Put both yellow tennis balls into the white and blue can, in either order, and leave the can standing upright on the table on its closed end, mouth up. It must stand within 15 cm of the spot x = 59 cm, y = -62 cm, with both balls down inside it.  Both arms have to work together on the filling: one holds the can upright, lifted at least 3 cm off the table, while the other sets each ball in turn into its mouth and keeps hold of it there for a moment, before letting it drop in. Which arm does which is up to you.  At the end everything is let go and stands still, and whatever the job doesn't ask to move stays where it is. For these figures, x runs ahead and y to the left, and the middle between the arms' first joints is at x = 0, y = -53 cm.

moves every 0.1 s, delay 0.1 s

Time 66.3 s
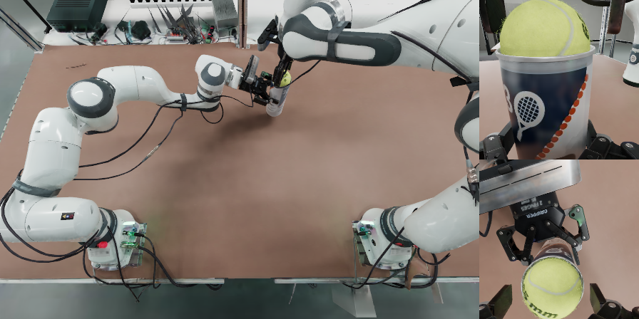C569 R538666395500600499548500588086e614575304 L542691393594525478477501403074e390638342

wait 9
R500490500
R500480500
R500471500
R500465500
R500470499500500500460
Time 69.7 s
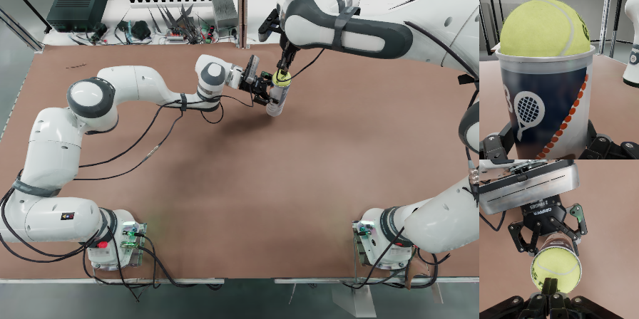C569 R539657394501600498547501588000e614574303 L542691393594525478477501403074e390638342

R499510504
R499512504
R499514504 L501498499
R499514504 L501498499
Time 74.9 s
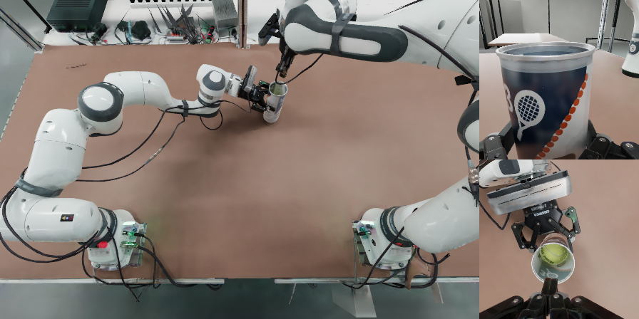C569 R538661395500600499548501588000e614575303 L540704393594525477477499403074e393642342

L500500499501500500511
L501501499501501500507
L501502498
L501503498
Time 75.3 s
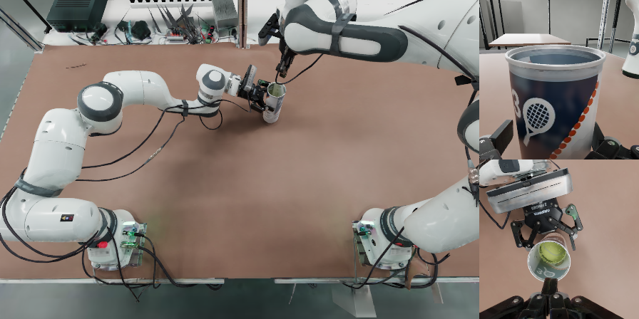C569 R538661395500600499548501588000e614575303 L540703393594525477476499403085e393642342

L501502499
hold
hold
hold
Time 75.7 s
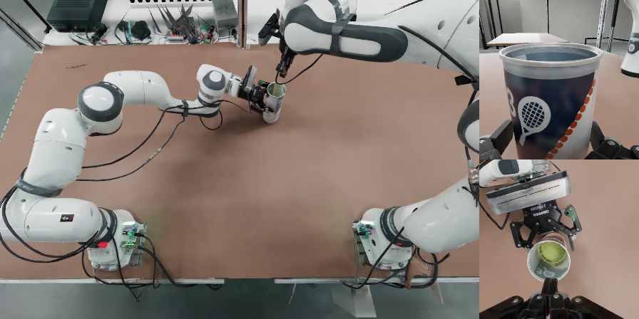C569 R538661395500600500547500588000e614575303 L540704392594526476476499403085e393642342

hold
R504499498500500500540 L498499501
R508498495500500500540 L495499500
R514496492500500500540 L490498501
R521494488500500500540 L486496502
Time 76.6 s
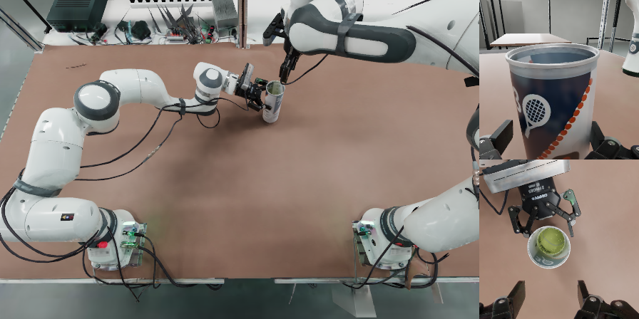C569 R544659393502600500547499588073e617572300 L535702396594526478477500403085e389640342

R521495483499501502513 L469481497
R515497486499501503500 L476484495
R511499488499501504500 L481486493
R509500489499500504500 L485488492
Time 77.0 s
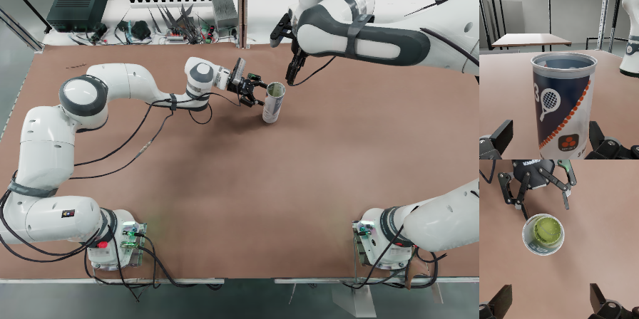C569 R549658391504600501547498588086e619570296 L528698398594526477477500403085e383636343

R507500490499501504500 L487489492
R506499491499501505500 L487489493
R506499492499501505500 L487488494
R506499492499501505500 L487487494
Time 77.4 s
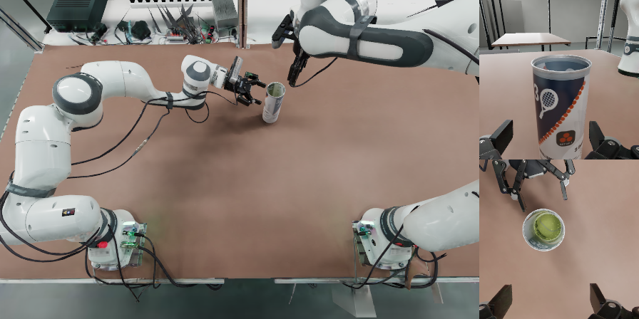C569 R550658390504600500547498588086e619569295 L525697398594527477476500403085e381634343

R506499492499501505500 L487487494
R505499492499501505500 L490488493
R504499492499501505500 L492490493
R503499493499501505500 L495491492
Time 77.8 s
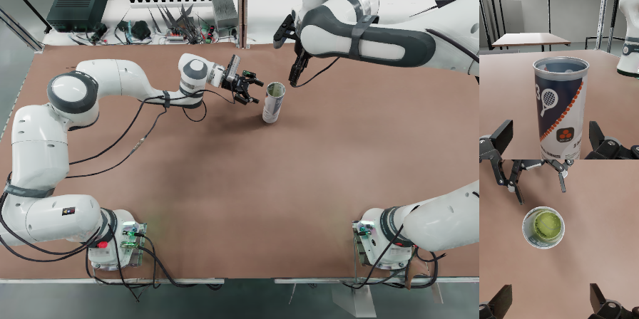C569 R551658390504600500547498588086e620569294 L523696399594527477476500403085e379633343

R503499493500500505500 L496492492
R503499495500500504500 L497492492
R503500496 L497492493
R501500497 L497493494
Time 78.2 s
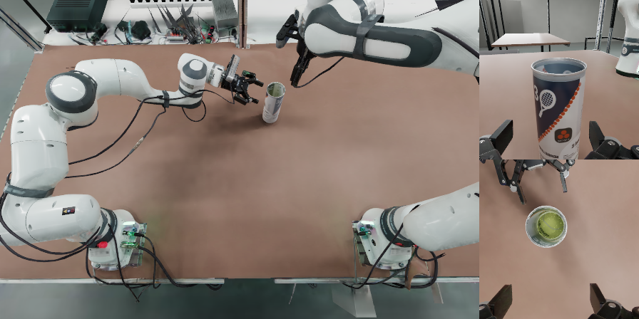C569 R552657388500600499547501588086e621568293 L523695397594526477476500403085e378632343

L497496497
R498501501 L498498499
R498501502
R498501502
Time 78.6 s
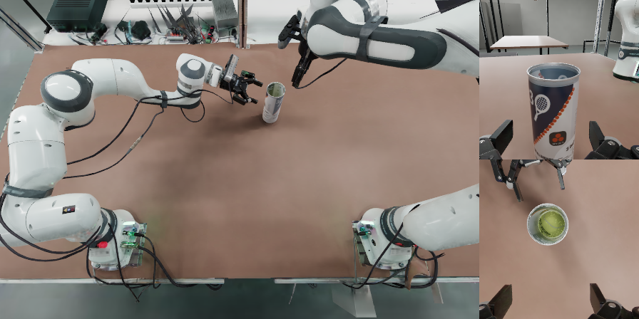C569 R552657388499600499547501588086e622568291 L521693396594525476475499403085e376632343

R498501502 L502501501
R498501502 L502502502
R498501502 L501502502
R498501502 L501502501
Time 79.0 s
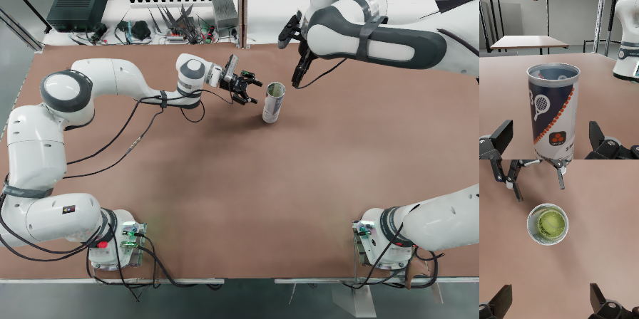C569 R552657388499600499547501588086e622568291 L522693396594525476476499403085e376631343

R498501502 L501501501
R498501502
R498501502
R498500502
R498500502
R498499501
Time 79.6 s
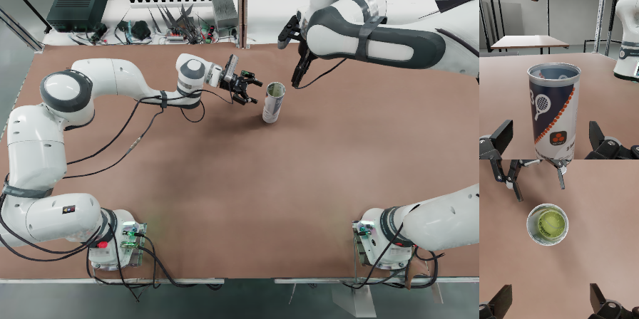C569 R552658388499600499547501588086e622568292 L522693396594525477476499403085e376631343

hold
hold
hold
hold
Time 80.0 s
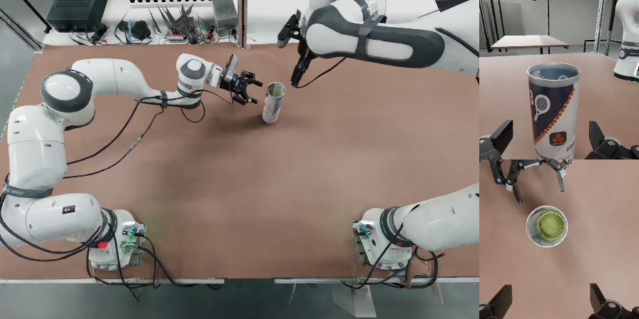C569 R551657388499600499547501588086e621568292 L522693396594525476476499403085e376631343

hold
hold
hold
hold
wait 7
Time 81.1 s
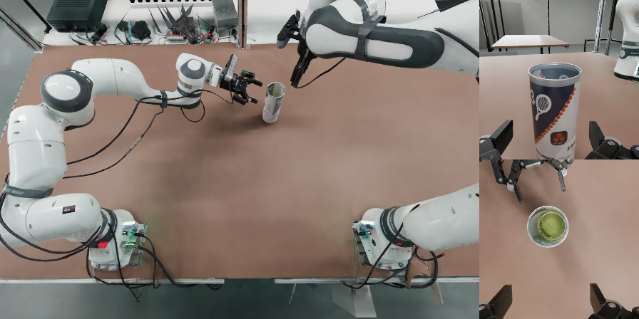C569 R551657388499600499547501588086e621568292 L522693397594526477476499403085e376631343

done
